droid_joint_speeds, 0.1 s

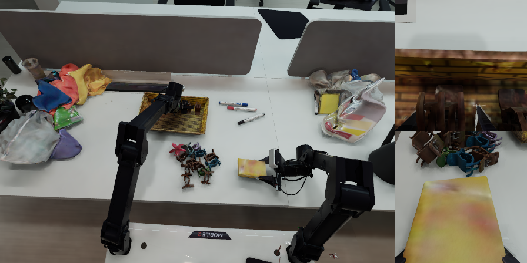R joints -9 102 49 -40 -67 -94, 286 -181 52, 10 91 -40, 99 -12 -2, 60. L joints -15 140 119 -30 -10 -8, 606 168 21, 60 -1 -80, -4 -100 -2, 35. Camera -113 45 896, 56 2 -83, 5 -100 1

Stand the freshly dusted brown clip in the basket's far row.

[0.00, 0.00, 0.00, 0.00, 0.00, 0.00, 0.76, 0.01, 0.01, 0.04, -0.03, 0.01, 0.00, 0.62]
